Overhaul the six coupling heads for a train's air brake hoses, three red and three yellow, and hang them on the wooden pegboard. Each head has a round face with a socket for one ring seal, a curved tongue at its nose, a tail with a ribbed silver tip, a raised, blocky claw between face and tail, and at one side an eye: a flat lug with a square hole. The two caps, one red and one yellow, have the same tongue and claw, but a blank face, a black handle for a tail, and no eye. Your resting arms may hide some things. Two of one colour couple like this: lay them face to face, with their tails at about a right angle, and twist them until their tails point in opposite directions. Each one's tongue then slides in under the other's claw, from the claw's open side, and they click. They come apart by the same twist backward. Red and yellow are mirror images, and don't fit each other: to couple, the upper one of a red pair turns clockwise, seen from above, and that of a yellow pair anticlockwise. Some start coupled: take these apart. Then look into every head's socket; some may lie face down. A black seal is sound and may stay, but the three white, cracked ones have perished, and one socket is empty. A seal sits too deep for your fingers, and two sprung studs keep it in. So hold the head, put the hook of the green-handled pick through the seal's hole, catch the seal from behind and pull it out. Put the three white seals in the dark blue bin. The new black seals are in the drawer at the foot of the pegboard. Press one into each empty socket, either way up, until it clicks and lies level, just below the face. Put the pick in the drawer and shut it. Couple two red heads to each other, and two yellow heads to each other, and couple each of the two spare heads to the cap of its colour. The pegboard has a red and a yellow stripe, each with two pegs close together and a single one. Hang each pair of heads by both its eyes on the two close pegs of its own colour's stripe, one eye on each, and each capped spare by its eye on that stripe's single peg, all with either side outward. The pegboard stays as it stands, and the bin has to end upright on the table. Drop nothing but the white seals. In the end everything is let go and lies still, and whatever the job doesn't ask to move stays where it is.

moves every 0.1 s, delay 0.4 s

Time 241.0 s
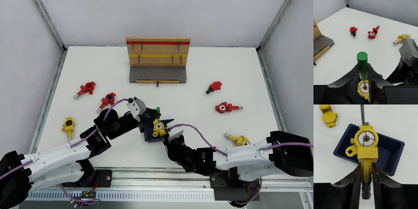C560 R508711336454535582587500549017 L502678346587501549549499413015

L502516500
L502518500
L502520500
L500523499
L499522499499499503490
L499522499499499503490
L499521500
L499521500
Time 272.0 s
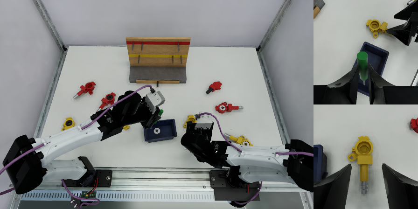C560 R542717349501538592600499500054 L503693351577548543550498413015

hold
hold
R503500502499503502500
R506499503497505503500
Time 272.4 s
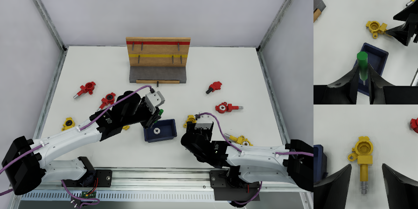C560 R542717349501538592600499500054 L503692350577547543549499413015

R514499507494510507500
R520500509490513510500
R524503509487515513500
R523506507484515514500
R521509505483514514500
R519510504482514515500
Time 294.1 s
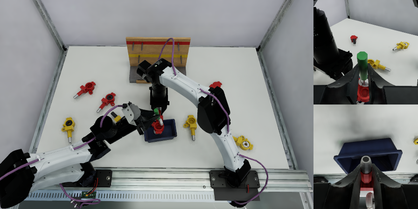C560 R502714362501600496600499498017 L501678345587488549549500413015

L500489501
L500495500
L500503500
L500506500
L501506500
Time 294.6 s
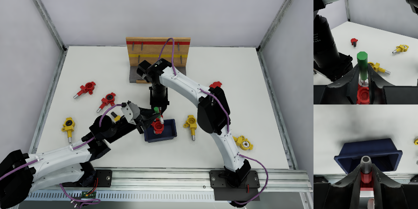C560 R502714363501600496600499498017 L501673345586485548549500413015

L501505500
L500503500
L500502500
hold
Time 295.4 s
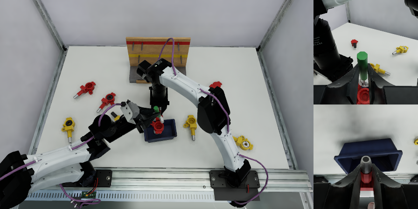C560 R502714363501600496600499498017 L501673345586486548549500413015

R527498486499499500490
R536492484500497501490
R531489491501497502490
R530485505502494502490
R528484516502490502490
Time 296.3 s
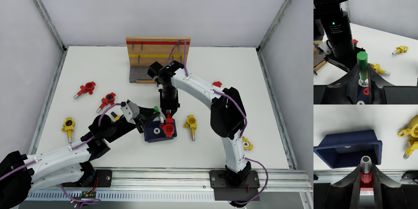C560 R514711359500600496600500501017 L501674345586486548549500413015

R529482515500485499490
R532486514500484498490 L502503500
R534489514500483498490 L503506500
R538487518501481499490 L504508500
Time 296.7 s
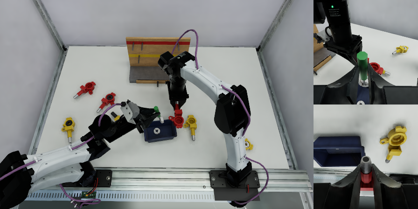C560 R524705368498600499599502513017 L501674345586486548549500413015

R543488521502480499490 L505511500
R546491520502479498490 L506514500501499499490
R544493516501478498490 L507518499
R545497512500476497490 L509519498501500500490
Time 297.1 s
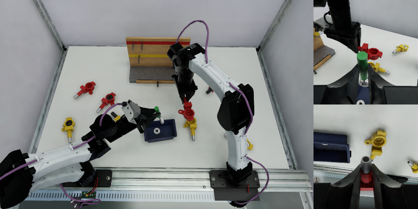C560 R533700373498600500597502526017 L502676346587488549549500413015

R546500510499475498490 L509517498
R541502507498477498490 L507514499
R542509501497478498490 L507514499501499499490
R542516496497478498490 L506512500501498500490
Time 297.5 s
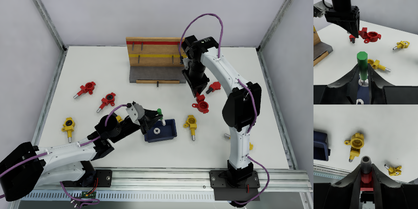C560 R546699380498600501591501541017 L504682346587491548548499412015

R541520494497478498490 L506510500500498501490
R540522495500479499490 L506513501499498504490
R539524497502479500490 L506514502498498506490
R538527495503479500490 L507514504497499507490
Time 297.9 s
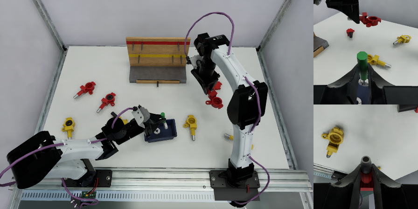C560 R558702381499600499582502557017 L507689347588494548548499412015

R528520499503483500490 L507511503497499506490
R527522500504483500490 L508511504496499509490
R527525499504483500490 L508513504495499511490
R531531494502482500490 L510515504494499513490
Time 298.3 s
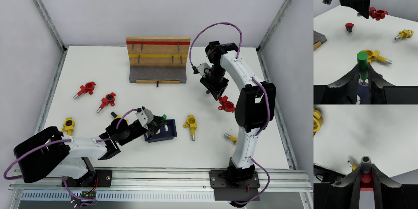C560 R570709378500600496571503570017 L509694347588500548548499412015

R529534495502485500490 L512519505491499518490
R523536499503487500490 L513525505489500522490
R513535502503490500490 L513527506487500525490
R506531504503493500490 L511531505486500527490
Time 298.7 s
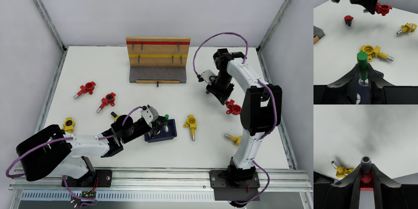C560 R579716375500600497561503579017 L511697349587508548548499412015

R503525505503496500490 L506531501488499524490
R502523503 L502529498490499521490
R502521499 L497522495493500515490
R502518498 L496514495496500509490
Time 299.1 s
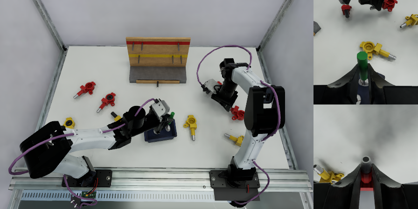C560 R584726374499600498553502585017 L517700352584528546548499412015

R502516496497499500490 L497507496499500505490
R502515494496499500490 L499503498
R502515492495499500539 L500492498
R502515492495499500539 L500484498
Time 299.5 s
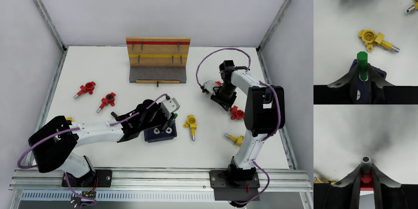C560 R584729377499600503552498585017 L518706352579545543549499413015

R502515491495499500534 L501470499
R502513492495499500500 L501457499
R502508495 L500453499
R501502499 L499458498
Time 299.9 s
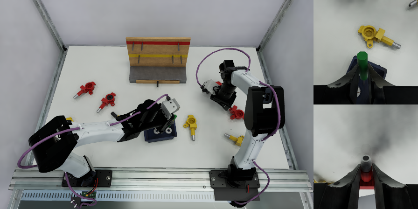C560 R584729377499600503552498586052 L517707352577547542549499413015

R500490500 L497476496
R499481500 L496491495
R499475500 L496498495
R499475502 L497496496
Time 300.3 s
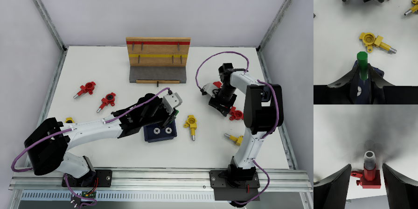C560 R585733375499600499551501586055 L519694353578545543548499413015

R499472505 L499494497
R499471505504501500500 L499492498
R499470505504501500500 L500492498
R499470506504500500500 L500492500
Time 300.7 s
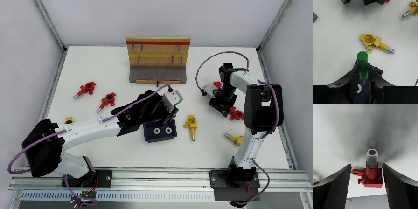C560 R585732374499600496551503586055 L518694352577547542548499413015

R499470506504500500500 L500495500
R499472505504501500500 L501498501
R499472504504501500500
R499474505504500500500
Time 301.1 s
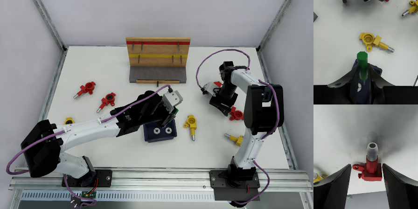C560 R585728374499600496551504586055 L518692352577547543548500413015

R499476505505500500500
R499479505505501500500
R499480505505501500500
R499481505504501500500
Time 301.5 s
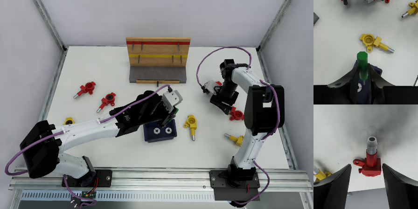C560 R585725374499600496551504586055 L518692352577546543549500413015

R499482505504500500500
R499484505504500500500
R500489503503500500500
R500495501
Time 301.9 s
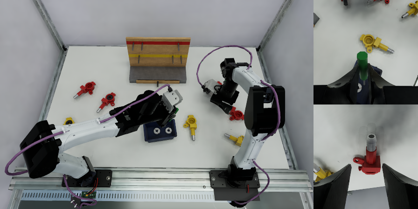C560 R585724374499600496551504586055 L518692352577546543549500413015

hold
R500503500
R500503501
R500503501
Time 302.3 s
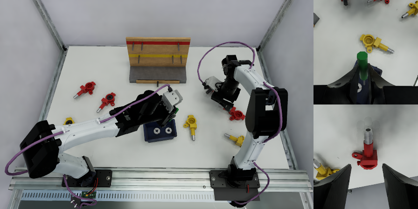C560 R584719375499600500551501586055 L518692352577546543549500413015

R500503501
R500503501
R500503501
R500503501
R500502501
R500502501
R500502501
R500502501
R500502501
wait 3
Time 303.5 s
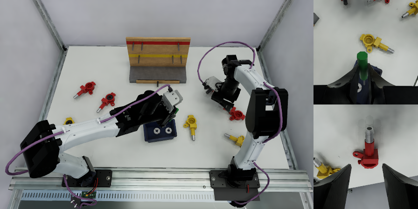C560 R585720375499600499551501586055 L518692352577547543549500413015

hold
hold
R500498492
R499496484
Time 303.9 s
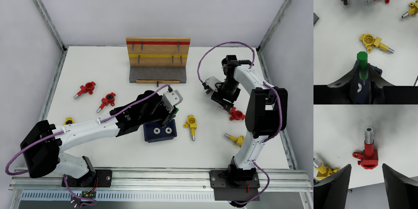C560 R585720375499600499551501586055 L518692352577547543549500413015

R499493470
R499489455500499500500
R500487454
R500486454
R499489452500498500500
R499493449498498500500
R498493450497498500500
R498494456497498500500
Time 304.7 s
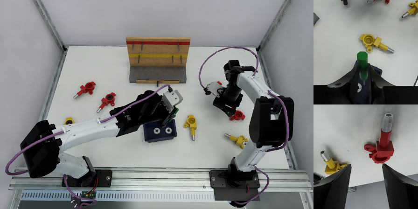C560 R585716365499600502551499586055 L518692352577547543549500413015

R498496460496498500500
R499499463495498500500
R499500467495498500500
R499501472495498500500
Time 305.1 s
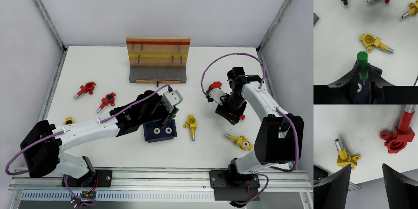C560 R585713354499600504550497586055 L518692352577547543549500413015

R499502474496498500500
R499502476496498500500
R499502476496498500500
R498502476496498500500
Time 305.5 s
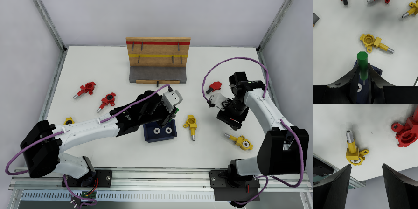C560 R585711347499600504550497587055 L518692352577547543549500413015

R498502476496498500500
R499503477496498500500
R499504481496499500500
R499505484495499500500
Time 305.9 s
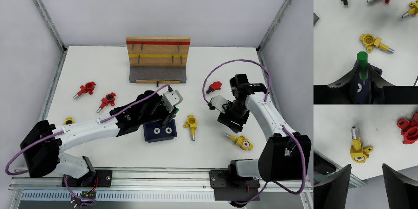C560 R585710345499600504550497587055 L518692352577547543549500413015

R499506485495499500500
R499506485495499500500
R499506486495499500500
R500504488496499500500
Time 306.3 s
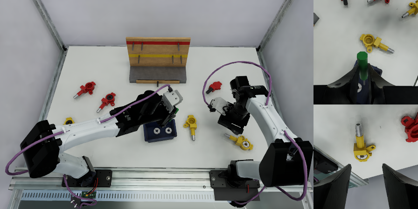C560 R584710343499600504549497587055 L518692352577547543549500413015

R500501492
R500500496
hold
hold
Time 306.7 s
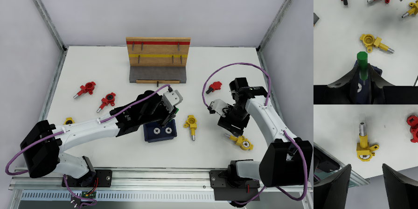C560 R584711340499600501549499587055 L518692352577546543549500413015

hold
hold
R500506501
R500511501
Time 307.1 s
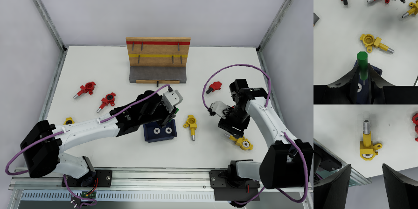C560 R584711339499600500549500587055 L518692352577546543549500413015

R500522502
R500531505502499500500
R500525507503499500500
R500525510504499500500
R499522513505499500500
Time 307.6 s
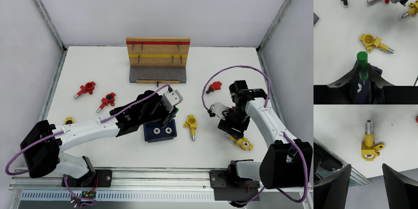C560 R585714337500600498548502588055 L518692352577546543549500413015

R499524512504499500500
R499522510503500500500
R500518511504500500500
R500515511504500500500
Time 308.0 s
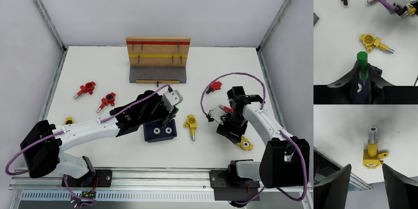C560 R585722336500600498547502588055 L518692352577546543549500413015

R500512510503500500500
R500511509
R500511508
R500512507
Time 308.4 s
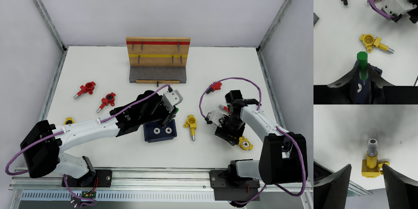C560 R585727337499600499547501588055 L518692352577546543549500413015

R500509506
R500507506
R500506506
R500505506
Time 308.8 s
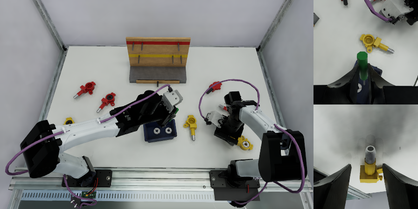C560 R585730337499600499547501588055 L518692352577546543549500413015

R500504505
R500503505
R500503505
R500503504
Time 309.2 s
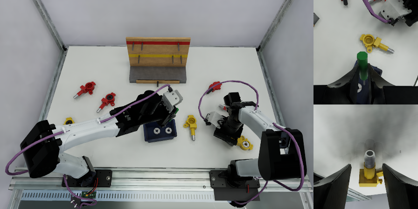C560 R584732338499600500547500588055 L518692352577546543549500413015

R500502503
R500501503
hold
hold
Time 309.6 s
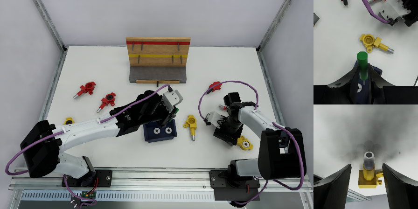C560 R584732338499600500547500588055 L518692352577546543549500413015

hold
hold
hold
R500500500500500500460 L496496499501500498490
